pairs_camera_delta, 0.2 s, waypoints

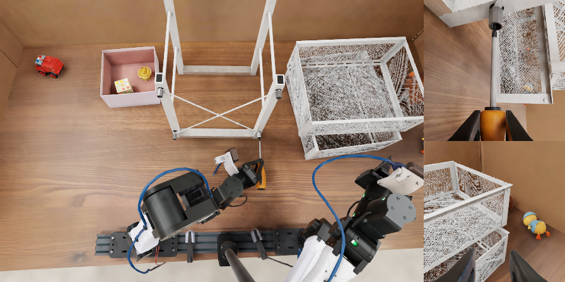R 446 58 657, 63 -65 43, 77 60 -21, 28. L 150 71 854, 69 -54 47, 34 -33 -88, 20. Camera 893, 0 -34 -94

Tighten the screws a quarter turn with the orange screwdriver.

R: position x=+0 y=+0 z=+0 rotation rx=+0.0 ry=-0.1 rz=+0.0 grip=+1 | L: position x=-2 y=+1 z=-1 rotation rx=+0.4 ry=-0.8 rz=-2.3 grip=-20
